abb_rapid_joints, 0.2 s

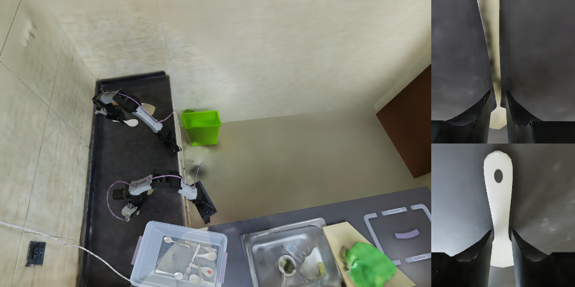R joints -54 129 98 -61 0 -14, 220 -550 -6, -2 2 -100, -64 -77 0, 22. L joints -27 109 71 -49 -5 -62, 289 67 6, 8 6 -100, 58 -82 0, 16. Camera 81 564 1363, -23 -40 -89, -87 49 0
T_ROB_R: MoveAbsJ [-54.2,129.2,98.4,-60.5,0.2,-14.2], vmax, fine, tool0;
T_ROB_R: g_MoveTo 22.0;
T_ROB_L: MoveAbsJ [-26.5,109.2,71.3,-49.3,-5.0,-61.7], vmax, fine, tool0;
T_ROB_L: g_MoveTo 15.7;

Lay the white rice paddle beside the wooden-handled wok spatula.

T_ROB_R: MoveAbsJ [-54.2,128.4,101.3,-64.2,0.2,-14.2], vmax, fine, tool0;
T_ROB_R: g_MoveTo 37.6;
T_ROB_L: MoveAbsJ [-26.6,107.2,74.1,-53.7,-5.6,-61.4], vmax, fine, tool0;
T_ROB_L: g_MoveTo 31.6;
